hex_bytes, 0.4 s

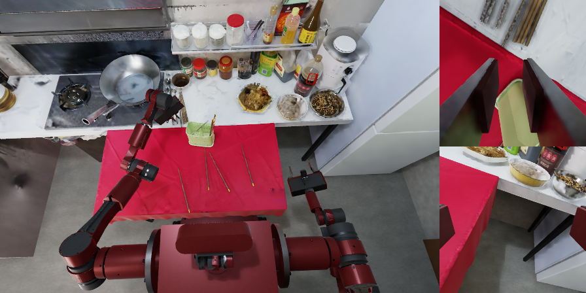R 386 1142 386, -4 40 92, 95 -28 17, 92. L -264 1139 676, 18 97 17, 78 -25 57, 19. Camera 1273, -2 92 40, 100 2 0

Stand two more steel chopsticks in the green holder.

800800800800800800013A7E712A14903AAACACC89
